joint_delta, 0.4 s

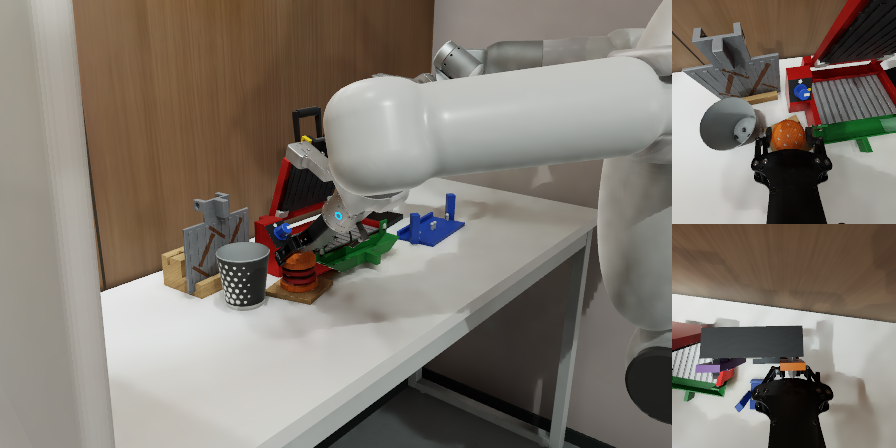R joints 87 34 -91 -58 110 51 -25, 674 -224 137, 54 10 -84, 17 -98 -1, 16. L joints -81 51 105 -103 -108 11 41, 563 189 69, 74 -10 -67, -14 -99 0, 61. Camera -152 909 467, 62 -71 -32, -75 -66 0

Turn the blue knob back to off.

R500500500500500499500520 L501500501501501499499509
